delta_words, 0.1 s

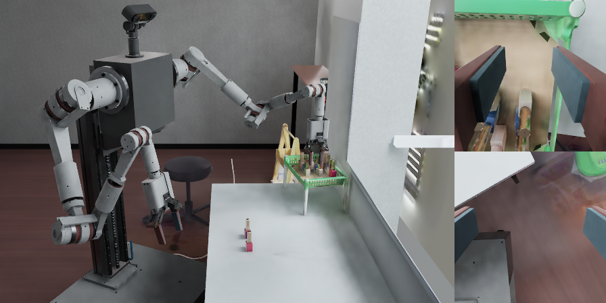R -165 697 1173, 22 97 -11, -46 0 -89, 78. L 378 713 1821, 0 100 0, -98 0 -20, 36. Base. Camera 943, 0 34 94, 100 0 0

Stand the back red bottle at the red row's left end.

R right 0 tipaway 0 L right 44 up 13 away 33 tipaway 0 open 1 B500500500
